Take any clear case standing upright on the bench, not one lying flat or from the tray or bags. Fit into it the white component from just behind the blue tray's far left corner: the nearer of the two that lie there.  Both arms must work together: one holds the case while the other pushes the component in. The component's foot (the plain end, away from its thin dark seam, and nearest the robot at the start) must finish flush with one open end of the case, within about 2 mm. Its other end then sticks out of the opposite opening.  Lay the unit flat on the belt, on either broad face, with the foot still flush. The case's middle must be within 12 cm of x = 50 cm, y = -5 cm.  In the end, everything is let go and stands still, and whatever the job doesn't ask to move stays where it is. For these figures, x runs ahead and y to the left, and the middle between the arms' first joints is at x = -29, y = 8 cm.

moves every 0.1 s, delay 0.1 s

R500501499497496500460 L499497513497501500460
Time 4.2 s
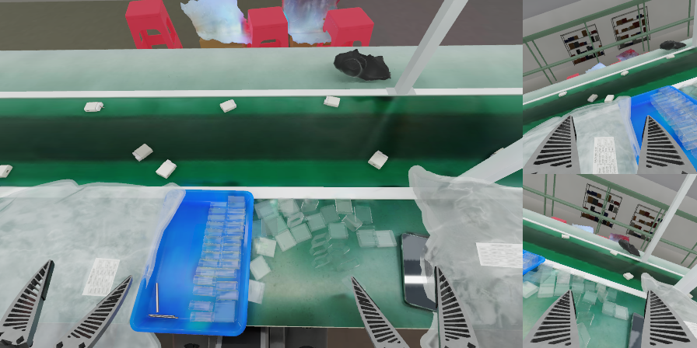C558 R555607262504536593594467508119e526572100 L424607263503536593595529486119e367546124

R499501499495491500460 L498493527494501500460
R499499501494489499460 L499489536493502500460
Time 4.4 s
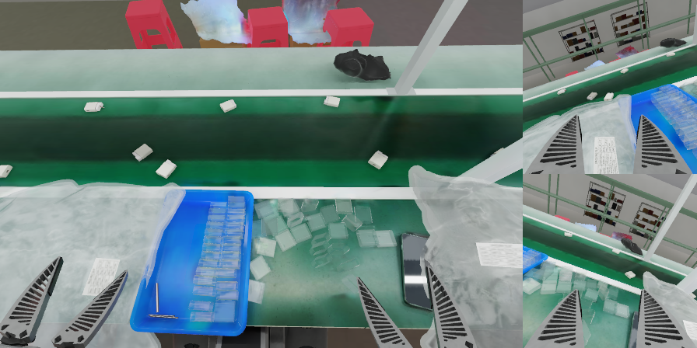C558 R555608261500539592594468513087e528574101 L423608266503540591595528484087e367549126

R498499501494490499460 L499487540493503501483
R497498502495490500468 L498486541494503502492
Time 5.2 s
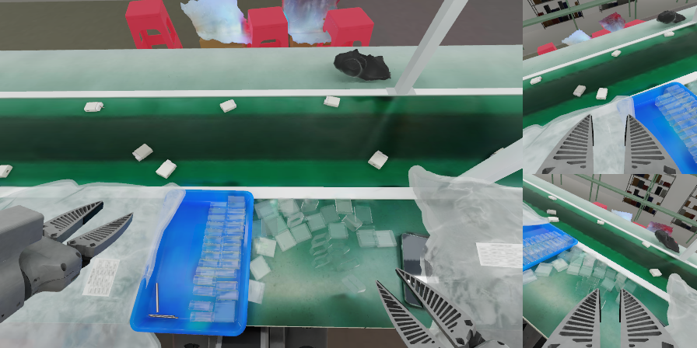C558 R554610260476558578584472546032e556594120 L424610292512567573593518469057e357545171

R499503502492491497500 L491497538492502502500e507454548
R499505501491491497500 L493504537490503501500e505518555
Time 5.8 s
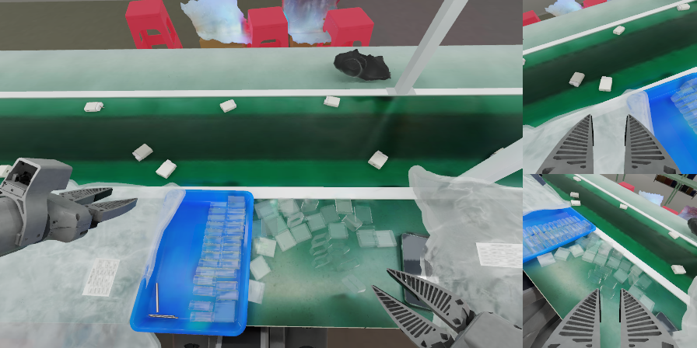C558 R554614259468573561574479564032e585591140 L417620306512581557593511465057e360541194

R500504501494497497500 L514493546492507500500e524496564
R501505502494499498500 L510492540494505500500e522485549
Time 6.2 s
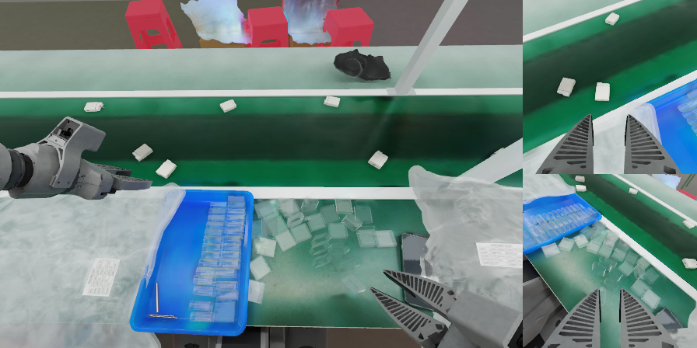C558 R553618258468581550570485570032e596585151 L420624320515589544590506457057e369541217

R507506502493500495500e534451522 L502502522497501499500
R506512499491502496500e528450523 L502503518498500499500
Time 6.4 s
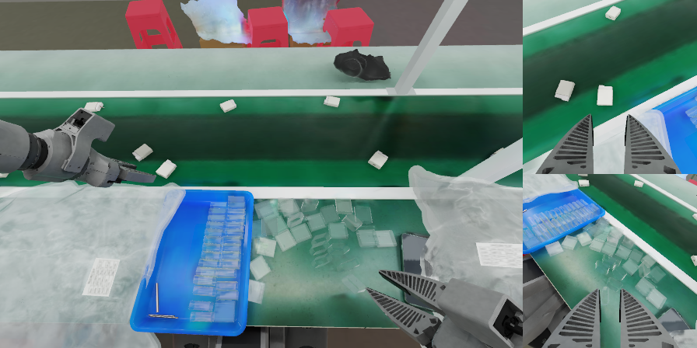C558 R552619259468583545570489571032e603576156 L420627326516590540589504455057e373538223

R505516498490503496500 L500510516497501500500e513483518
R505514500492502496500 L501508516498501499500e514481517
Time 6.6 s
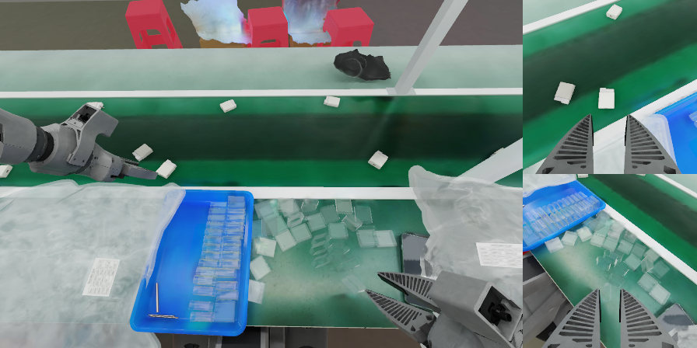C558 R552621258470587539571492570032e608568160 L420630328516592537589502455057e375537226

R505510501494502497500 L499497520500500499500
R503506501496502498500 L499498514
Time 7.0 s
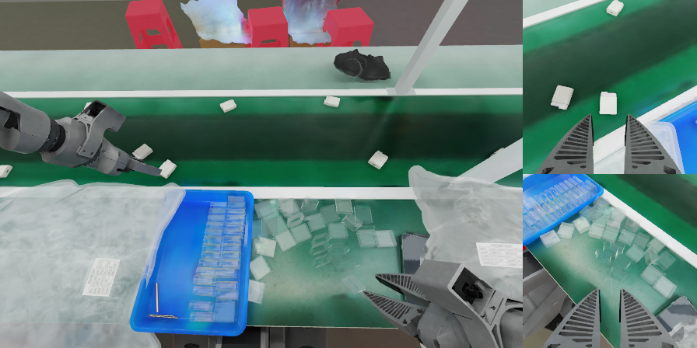C558 R553625257474591533573496569032e611560167 L420632333517592535589500454057e380532231

R501505501497501500500e504484505 L500504506499500501500e508487508
R501507499497501500500 L500504506e509485509
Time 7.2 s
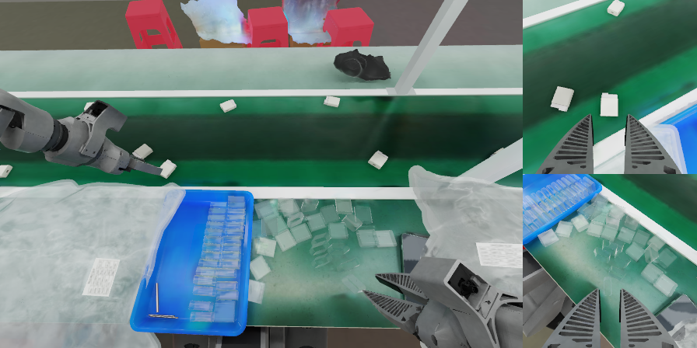C558 R554626258474591531573498568032e611558168 L420634333517593534589501454057e381532232

R501507499498502499500 L501493512
R500506499498501499500 L502497508
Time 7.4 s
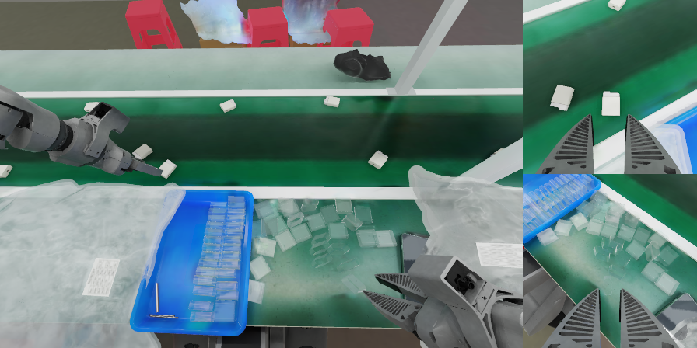C558 R554628257475592530574499567032e612556169 L419634335516593534589501454057e383529234

R500505501498501500500 L501503504499500499500
R499503501 L500503503e506492505
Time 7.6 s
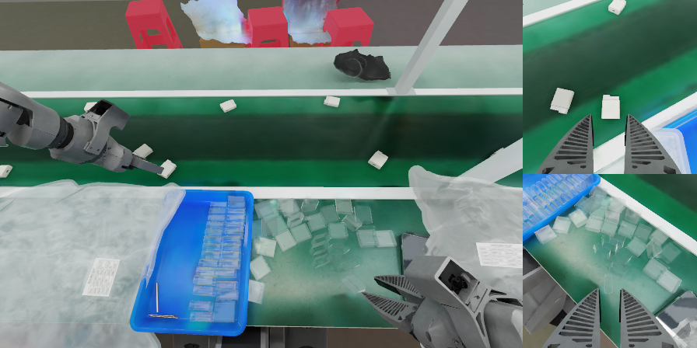C558 R554629257475593528575500567032e612555170 L420634335517593534589500454057e383529235

L500500503e504493503
Re501495499 L501494505
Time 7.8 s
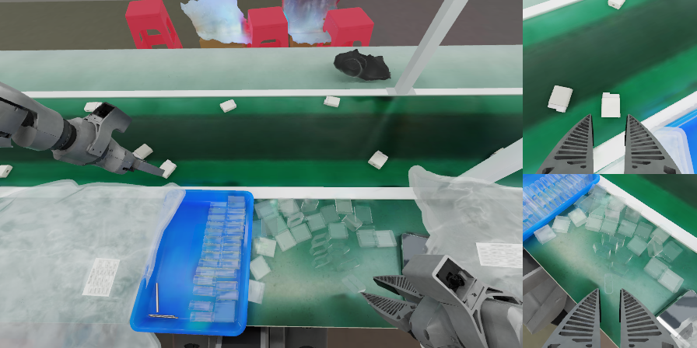C558 R554630257475593528575500566032e612554170 L420636335517593532589500454057e385528236

Re501495499 L501497502
R500502498 L501498502
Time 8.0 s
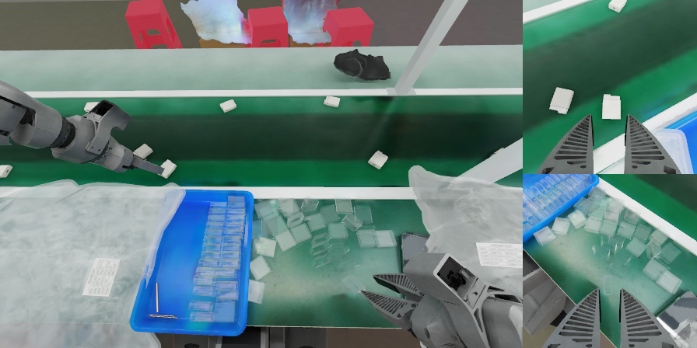C558 R554629258475593528575500566032e612554170 L420635336517593533589500454057e385527236

hold
hold
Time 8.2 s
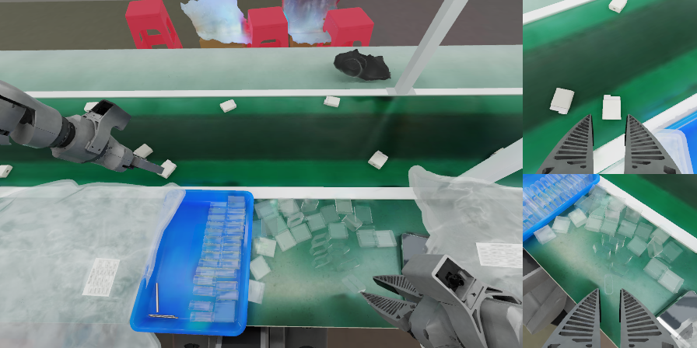C558 R554630257475593528575500566032e612553170 L420635336517593533589500454057e385527236

hold
hold
hold
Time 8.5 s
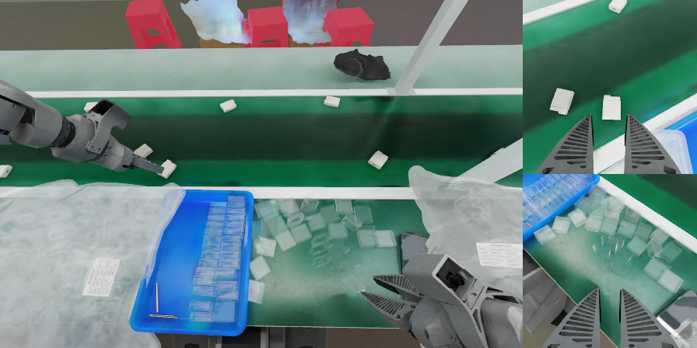C558 R554630257475593528575500566032e612553170 L420635336517593533589500454057e385527236

hold
hold
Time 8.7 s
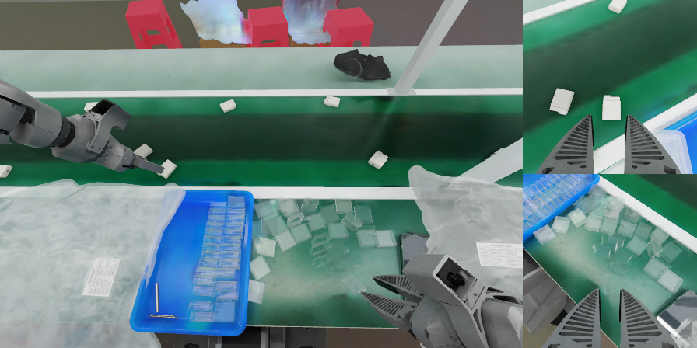C558 R554630257475593528575500566032e612553170 L420635336517593533589500454057e385527236

R493503506500498500495 L502509501500501500500
R486506511500495500495 L505517501
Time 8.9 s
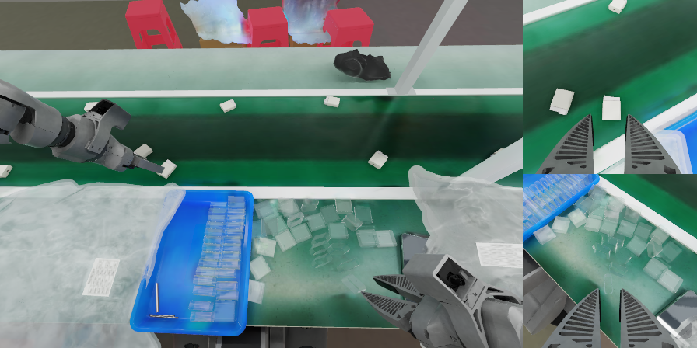C558 R553630258475593528575500567032e612553171 L420635337517593533589500454057e385527236

R488512509500495500500 L503522500
R494515507 L501520500
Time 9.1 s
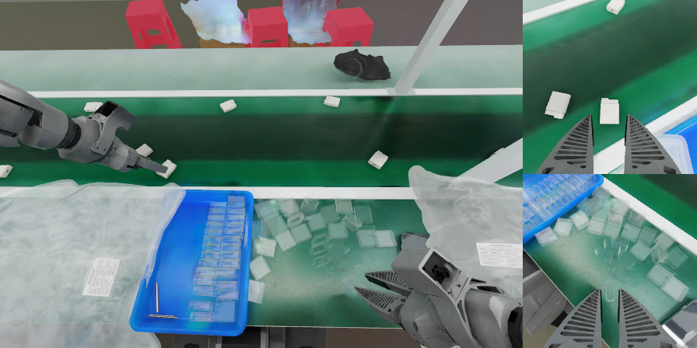C558 R551631260474593527572500569028e612550173 L422637337518592534589499454057e386528237

R497514502 L500514500
R500505509 L500512500
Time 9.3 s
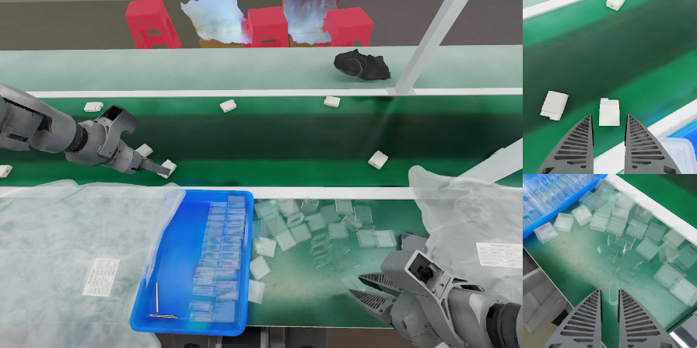C558 R549636259473593525571502570028e612550174 L422640338518592534589500454057e387530237

R500506506 L499511500
R501508502 L499510499
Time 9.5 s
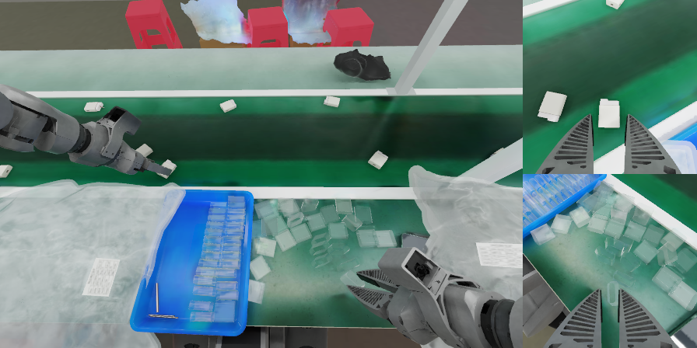C558 R549636261473593527571501570028e612551174 L422641338518592534589500454057e388530238

R500500500 L500500500
R500500500 L500500500500500500500
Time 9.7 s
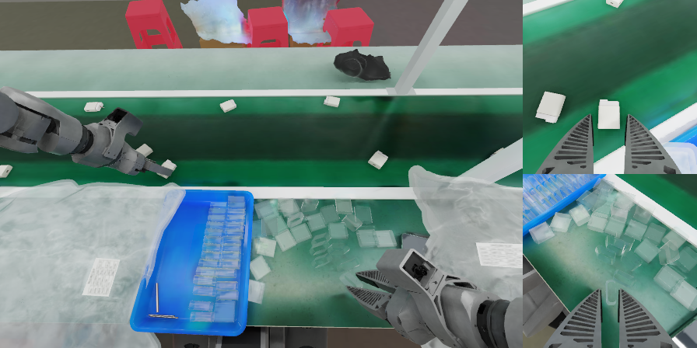C558 R549638260473593526571501570028e612551175 L423642339518592534589499454057e388531238

R501501501
R501504498 L498503499
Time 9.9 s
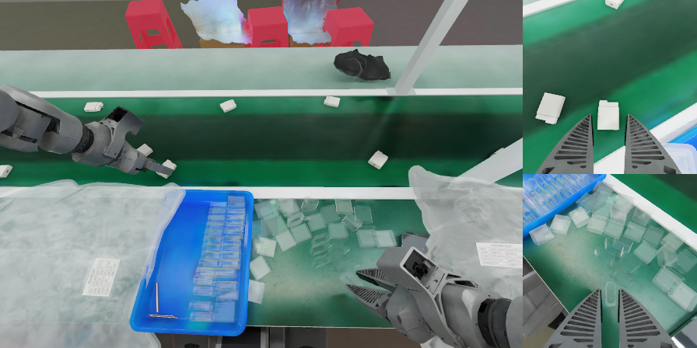C558 R549637261473593527571501570028e612552175 L423642339518592534589499454057e388530238

R501501500 L499502498
R501501499e500496500 L499502498
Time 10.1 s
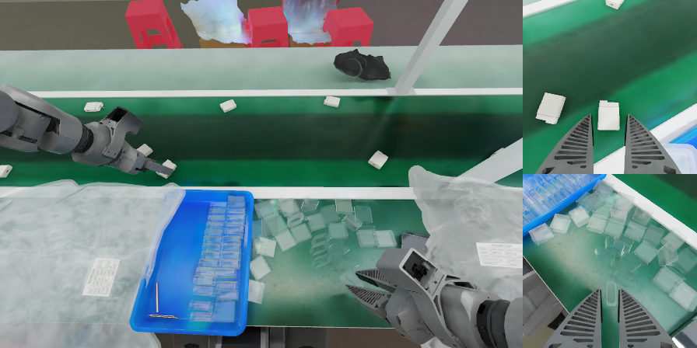C558 R549637261473593527571500570028e612552174 L423642339518592534589499454057e388530238

L498503498
R500504497 L498503498
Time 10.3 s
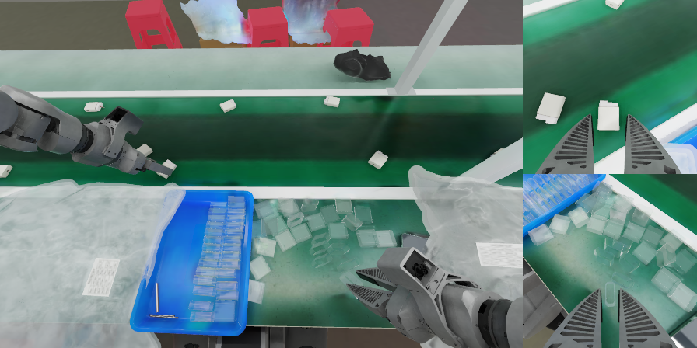C558 R549637261473593527571500570028e612551174 L423642339518592534589499454057e388530238

L499502499
R500498502
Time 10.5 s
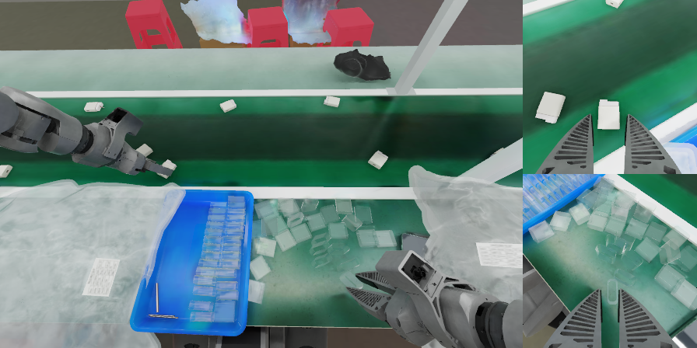C558 R549638260473593526571501570028e612551174 L423642339518592534589499454057e388531238

hold
hold
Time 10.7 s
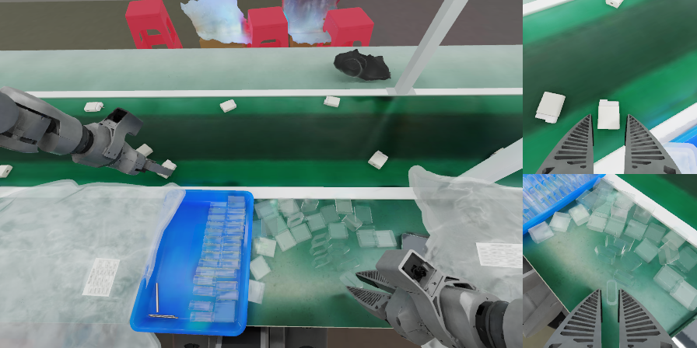C558 R549638261474593527571500570028e612551174 L423642339518592534589499454057e388531238

hold
hold
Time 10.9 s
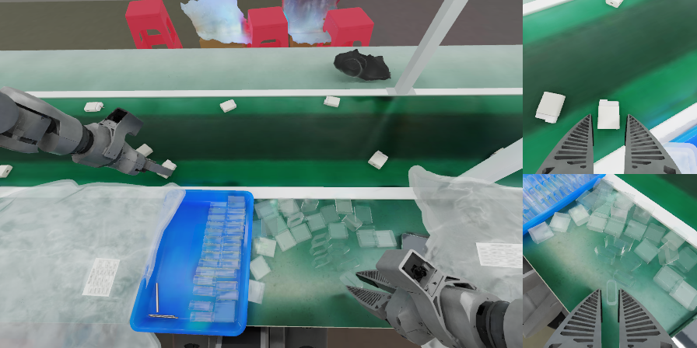C558 R549638261474593527571500570028e612551174 L423642339518592534589499454057e388531238

hold
R500501502 L499502500
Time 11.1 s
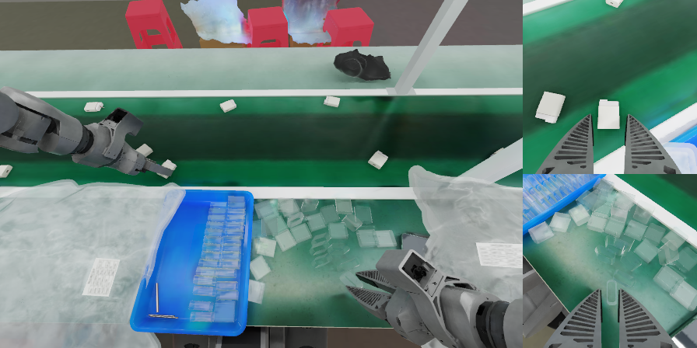C558 R549638260473593527571500570028e612551174 L423642339518592534589499454057e388531238

R499502504500499500500 L499504500
R499503506 L499506500500501501500
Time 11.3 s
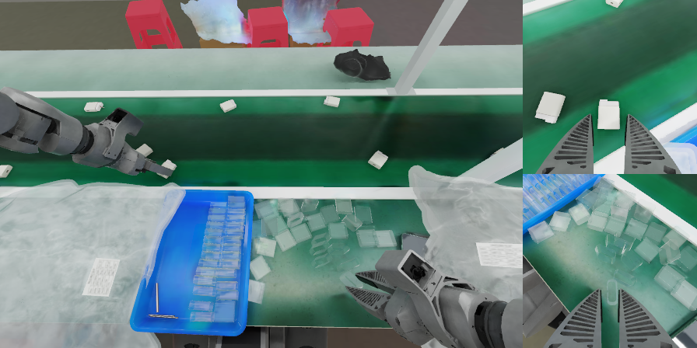C558 R549639260473593526571501570028e612551175 L423643339518592534589499454057e388531238

R500500509 L499506499
R500499507 L501504499
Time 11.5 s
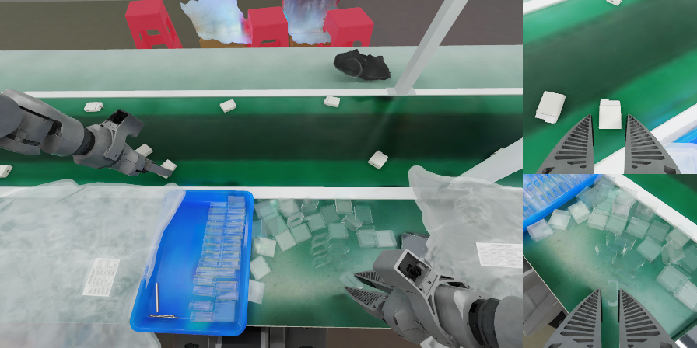C558 R549640261473593525571501571028e612552175 L422644339518592534588500453057e388531238

R500501503 L500504499
R501502503 L500504500e504497503
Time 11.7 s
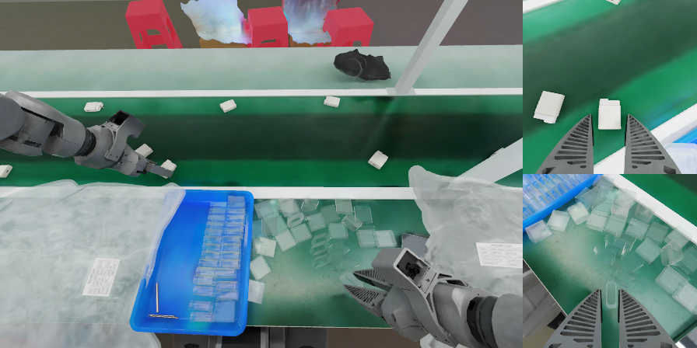C558 R548640261473593526571501571028e612552176 L422644339518592534588500453057e389531238

R501503502 L500503500e504496503
R501503502e499511501 L502497503
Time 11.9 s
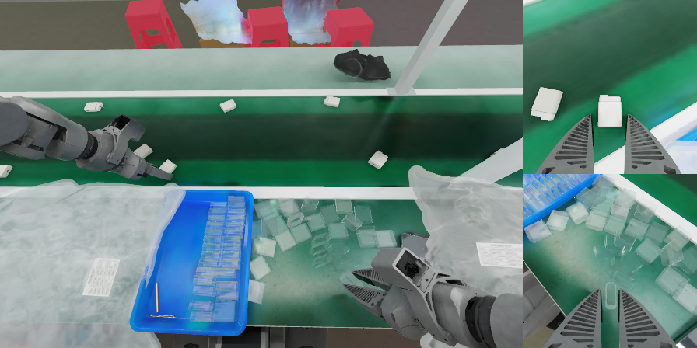C558 R548641262473593526571501571028e612553176 L422646338517593533588501453057e389531239

R501504502e498513501 L502500501
R499498504501499500495 L502501500499500500495
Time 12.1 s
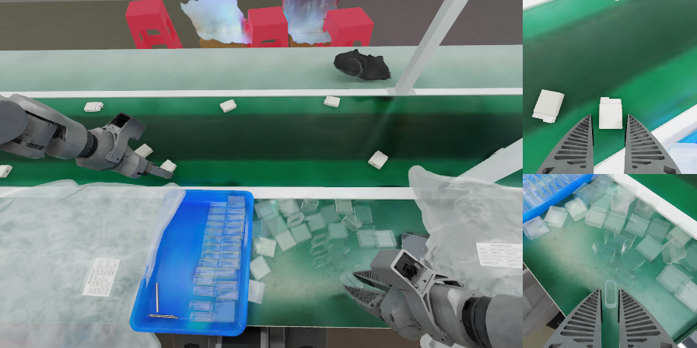C558 R549642261473593526571501570028e612554176 L422646339517593534588501453057e389531239

R499498502500499500495 L502500499499500500495
R500499500500499500494 L502499500500500500494
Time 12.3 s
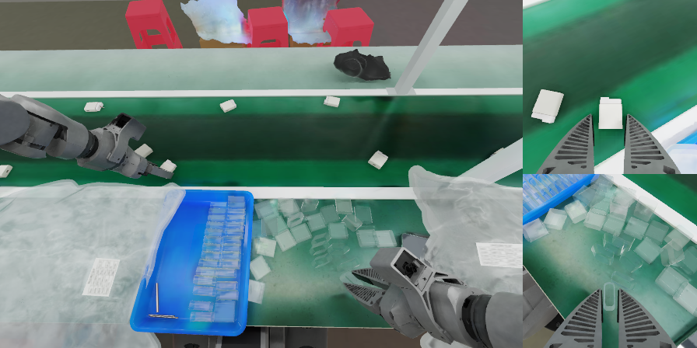C558 R549642262473593526571500571024e612555176 L422646339517593533588501453054e390531239

R499499500500500500494e499504499 L500499500500500500494
R500500499500500500494 L501499499500500499494
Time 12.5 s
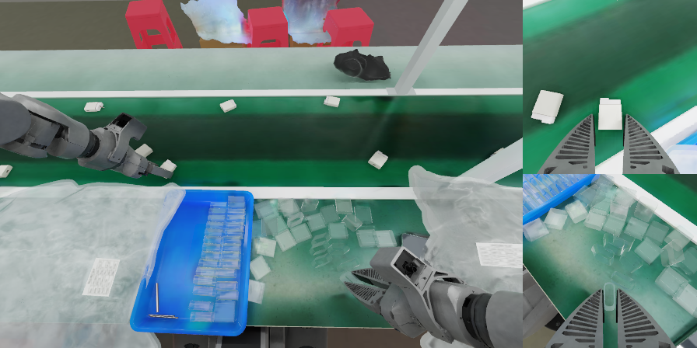C558 R549642262473593526570500571020e612555176 L422646339517593533588501453049e390531239

R500499500500500500494 L501499499500500499494
R500500500500500500494 L501499500500500500494
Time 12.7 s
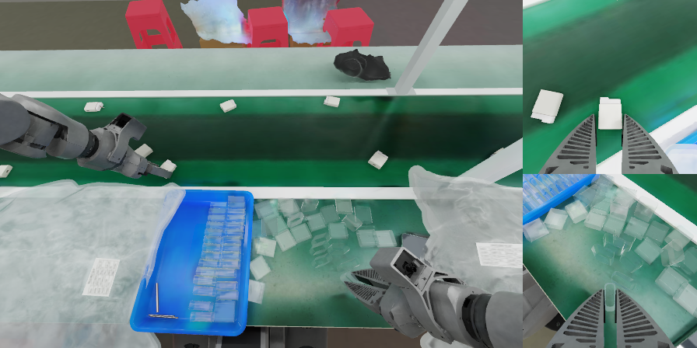C558 R549642262473593526570500571017e612556176 L422646339517593533588501453044e390531239

R500501498500500500495 L502499500500500500494
R500501500500500500507 L501499500500500500494
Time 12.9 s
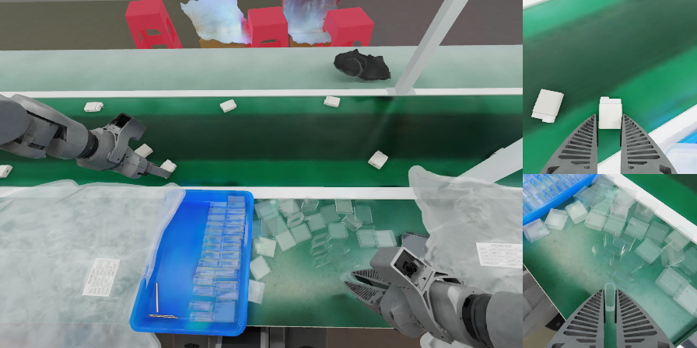C558 R549642262473593526570500571017e612556176 L422646339517593533588501453039e390531239

L500500500500500500494
L500500500500500500494
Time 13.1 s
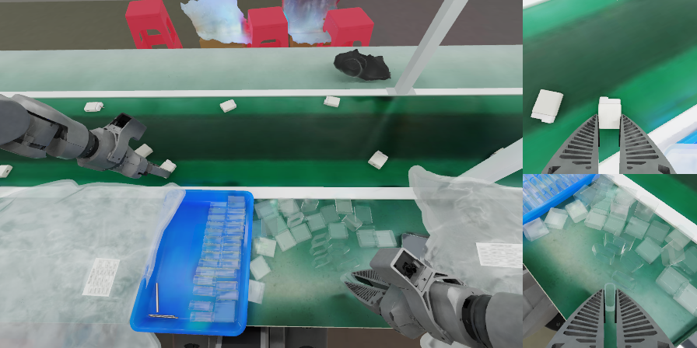C558 R549642262473593526570500571017e612556176 L422646339517593533588501453035e390531239

L500500500500500500495
L500500500500500500495
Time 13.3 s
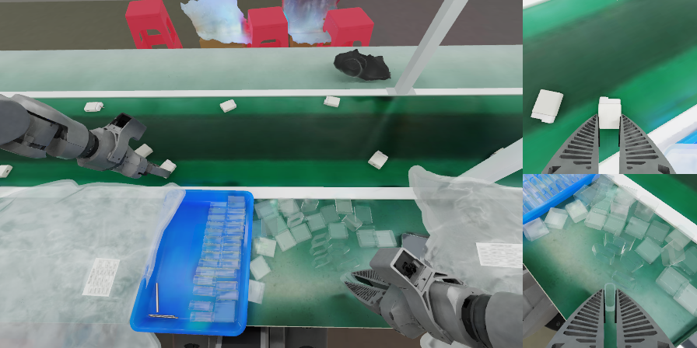C558 R549642262473593526570500571017e612556176 L422646339517593533588501453035e390531239

L500500500500500500507
hold
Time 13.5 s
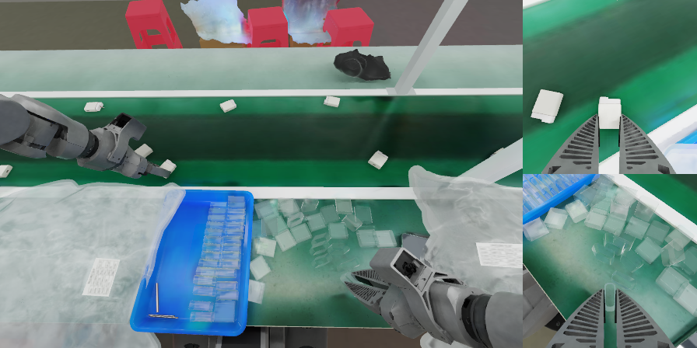C558 R549642262473593526570500571017e612556176 L422646339517593533588501453035e390531239

hold
hold
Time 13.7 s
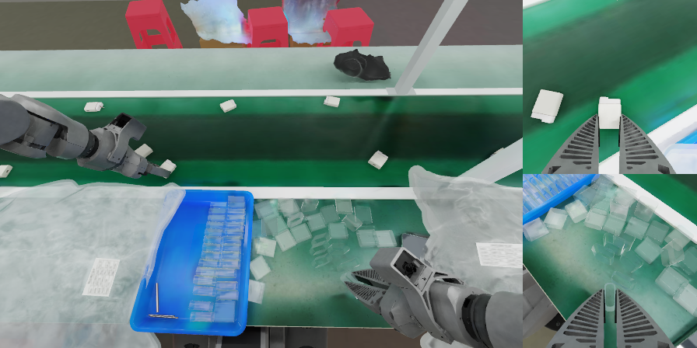C558 R549642262473593526570500571017e612556176 L422646339517593533588501453035e390531239

R500490500 L500494500
R500481500 L500488500
R498475500499500503500 L501481500
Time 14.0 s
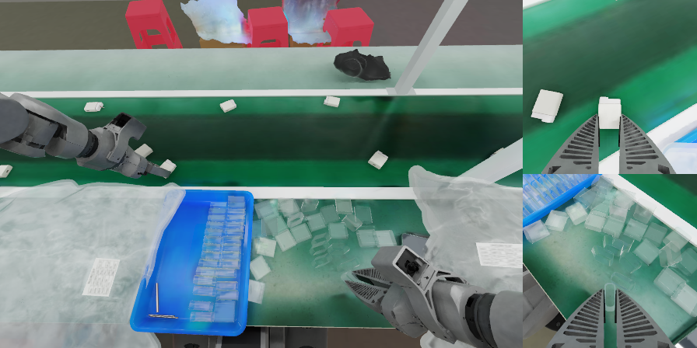C558 R549639263473593526571500571017e612556176 L422645338517593533588501453035e390530239

R497472500497501505500 L500478499
R496472504496504510500 L501472498500501500500
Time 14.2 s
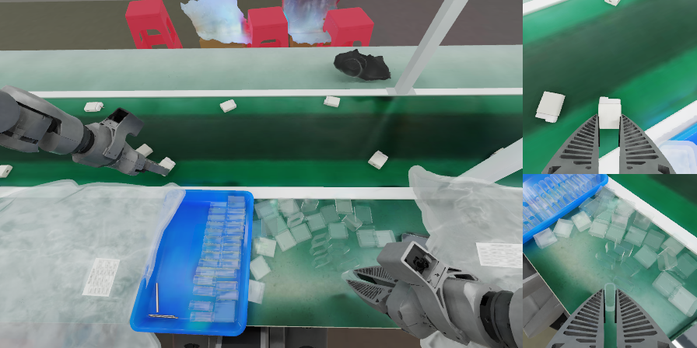C558 R547634262470592525570504571017e612556177 L423641338517593533588500453035e389528239

R494471507495505514500e499503503 L502468496501503500500
R492477509494505515500 L506465494502506500500
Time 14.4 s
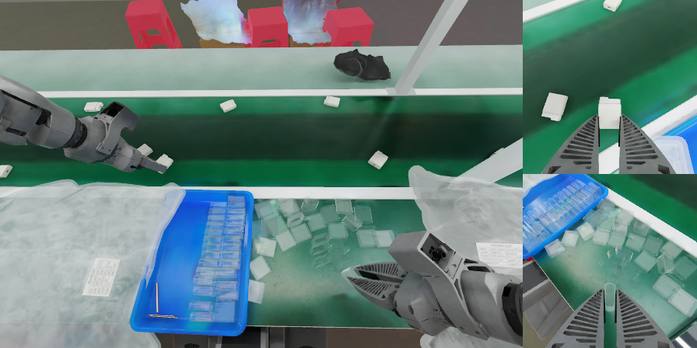C558 R546628263463590523572512569017e612555178 L423636337517593533587501451035e388526238

R491480512495505514500 L507465490502509500500
R492484510497504510500 L504472493502508501500
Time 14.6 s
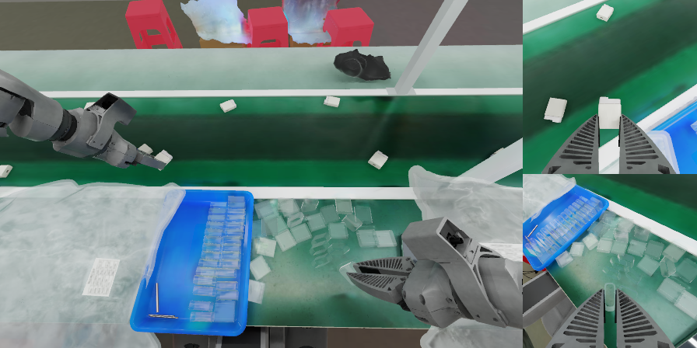C558 R544624265454586520572523565017e612555178 L426629335520592533585500447035e385523236

R490485511496504511500 L505475490502509502500
R484485512495504514500 L509474485503512502500e490479488
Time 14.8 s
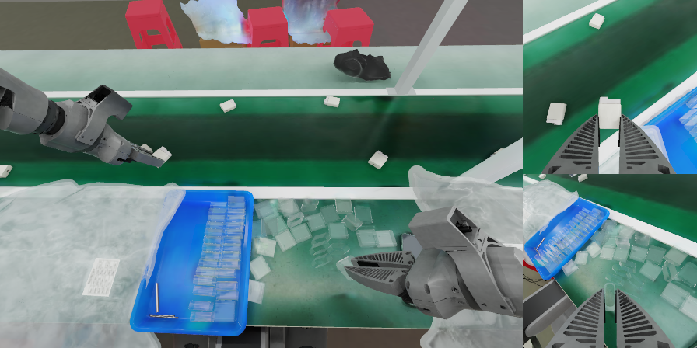C558 R542621266447583519572531562017e612554179 L427623333522592532581501442035e383519234

R491486514498503510500e498506510 L506479489502509501500e492481489
R488484517497504511500e496516514 L509475493504510500500
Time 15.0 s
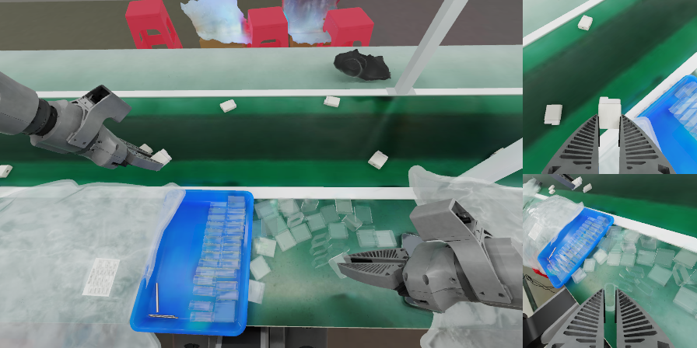C558 R539619268440578517570540559017e612553181 L429619329523592531576503435035e381516232

R479480520495505516500 L513477486504514501500
R476473528497506517500 L516479481504516501500
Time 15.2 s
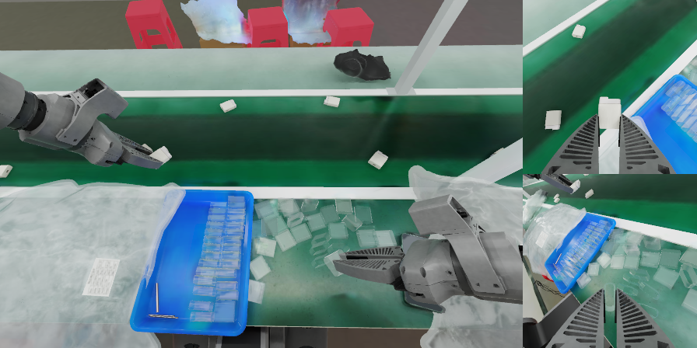C558 R536618269434574515568549555017e611557183 L432615327526591531571504429035e380513229

R473475528496506518500 L517480482504516501500
R472481524495505518500 L517484482504515501500
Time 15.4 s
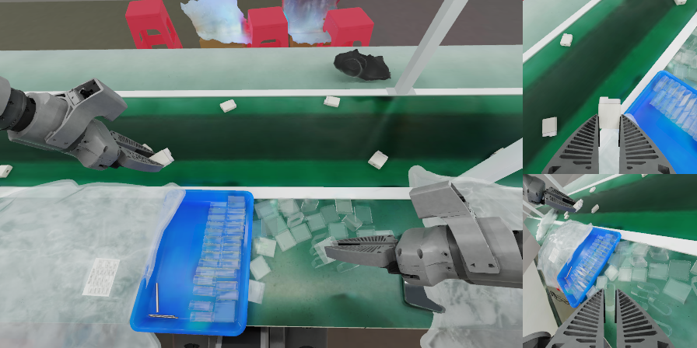C558 R531614275426565517563559550017e609561187 L436611323529591530562506422035e377511226

R470482524495505517500 L518486483504515501500
R480488515497503511500 L510492490502509501500
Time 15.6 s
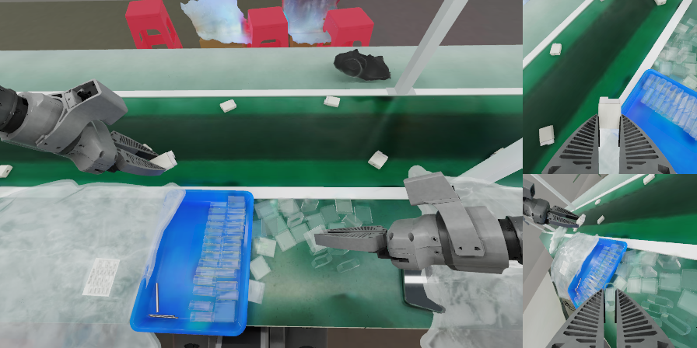C558 R525611279419556517557568545017e606567191 L439608319532590529553508415035e376510224

R480491514496503510500 L511493490502509501500
R474491517494504514500e490510512 L515494486503512501500
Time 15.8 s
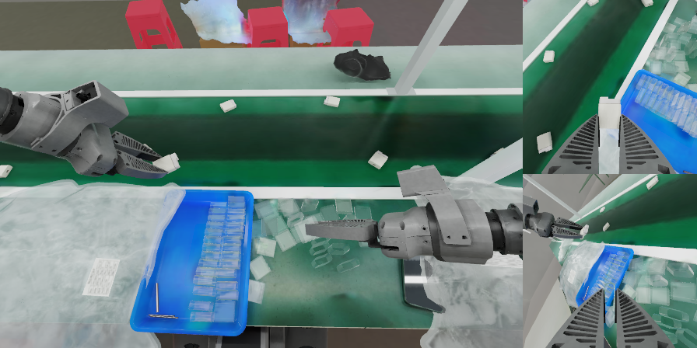C558 R521609283415550518553574542017e603570194 L442606316533590528547510412035e375509223

R479493514496503511500e495503508 L513494488503510501500
R482490520498504510500 L512495489503510501500
